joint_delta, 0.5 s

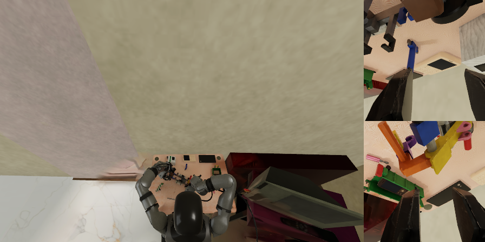R joints -125 -43 103 -41 29 59 52, 243 -72 169, 30 -17 -94, 68 73 8, 28. L joints -107 55 -122 15 81 -23 22, 363 102 102, 32 -43 -84, 75 66 -6, 44. Camera -55 50 1145, 64 0 -77, 2 -100 2

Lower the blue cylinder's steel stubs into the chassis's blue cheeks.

R556375461457523563397501 L464300563619238322250501
